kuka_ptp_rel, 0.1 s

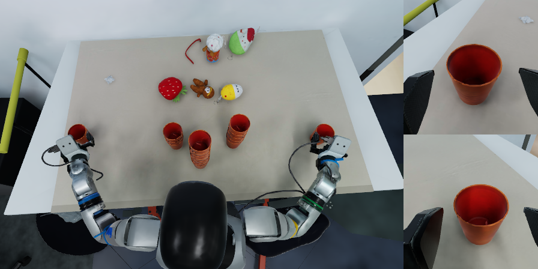R joints -7 -42 -44 8 29 37 21, 261 -478 101, 85 -40 -34, -42 -91 0, 81. L joints -3 52 36 9 -40 35 0, 340 430 99, 86 35 -36, 38 -93 0, 81. Camera 2 1 872, 38 -3 -93, -9 -100 0

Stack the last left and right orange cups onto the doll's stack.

R: PTP_REL {A1 -2.02, A2 -0.30, A3 1.28, A4 4.31, A5 -1.30, A6 -2.77, A7 0.88}
R: GRIP(82.0)
L: PTP_REL {A1 -2.52, A2 0.01, A3 -1.86, A4 4.49, A5 1.59, A6 -2.63, A7 -1.32}
L: GRIP(81.6)
